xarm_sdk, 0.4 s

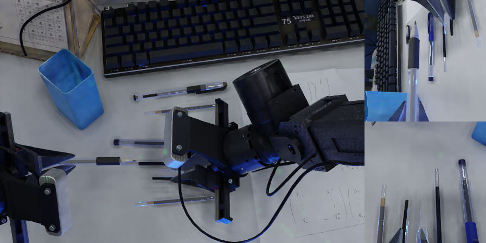R 330 46 25, 2 79 -62, 100 -2 1, 14. L 313 189 96, 58 -67 -47, -63 1 -78, 10. Camera -5 0 715, 52 5 -85, 1 -100 -6
right.set_servo_cartesian([329.9, 45.6, 24.6, 178.8, -52.0, 90.0])
right.set_gripper_position(140)
left.set_servo_cartesian([313.0, 188.5, 96.2, -121.4, -24.5, -125.0])
left.set_gripper_position(97)

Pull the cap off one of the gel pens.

right.set_servo_cartesian([327.6, 44.0, 13.3, 179.9, -51.9, 89.6])
right.set_gripper_position(0)
left.set_servo_cartesian([289.6, 189.2, 98.2, -122.3, -24.1, -124.4])
left.set_gripper_position(0)
